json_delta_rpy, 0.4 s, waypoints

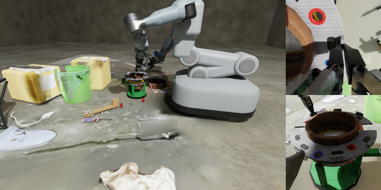R 346 -187 249, 48 81 -34, 86 -51 0, 101. L 388 47 213, 26 2 -97, -11 99 0, 4. Camera 43 1275 603, 20 -89 -40, -98 -22 0

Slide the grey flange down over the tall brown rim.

{"right": {"position": {"x": -0.4, "y": -0.1, "z": -0.1}, "rotation": {"roll": 0.4, "pitch": 0.3, "yaw": 0.3}, "grip": 1.00}, "left": {"position": {"x": 0.3, "y": 0.7, "z": -11.2}, "rotation": {"roll": 0.2, "pitch": 0.1, "yaw": 0.0}, "grip": 0.00}}
